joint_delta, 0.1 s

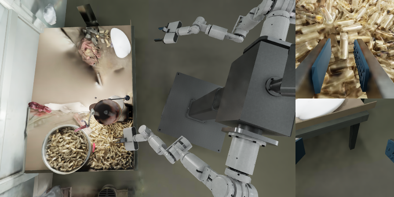R joints -97 76 97 -83 29 29 -17, 529 -414 165, 76 1 -65, 0 -100 -2, 94. L joints -113 -99 121 -15 -99 -40 53, 557 449 60, 70 38 -61, 47 -88 0, 26. Torso joints 140. Base. Camera 374 277 1466, 5 -15 -99, -94 -33 0

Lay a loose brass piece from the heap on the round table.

R497502505485496512503500 L495501497502498504504501 T494 B500500500
